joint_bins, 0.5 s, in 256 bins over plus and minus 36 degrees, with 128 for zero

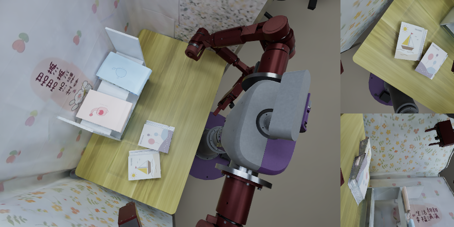R joints -43 88 -83 -118 -91 103 14, 82 -125 114, 32 94 16, -11 -13 99, 92. L joints 79 -107 94 115 -21 64 -28, 276 417 423, 27 -2 -96, 62 -76 19, 92. Camera 243 190 1043, 8 -21 -97, -93 -36 0

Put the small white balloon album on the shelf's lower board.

110 130 108 131 119 143 122 255 128 128 128 128 128 128 128 255
